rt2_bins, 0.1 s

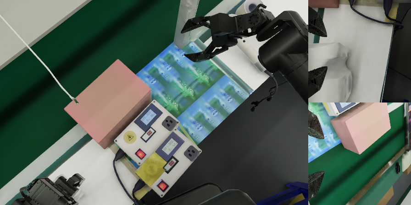R 557 -218 247, 37 64 -67, 93 -25 27, 66. L 285 262 157, 8 4 -100, -49 87 0, 61. Camera 174 41 1142, 26 -11 -96, -39 -92 0

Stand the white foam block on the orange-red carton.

0 128 128 128 128 128 128 76 128 128 123 128 128 128 90
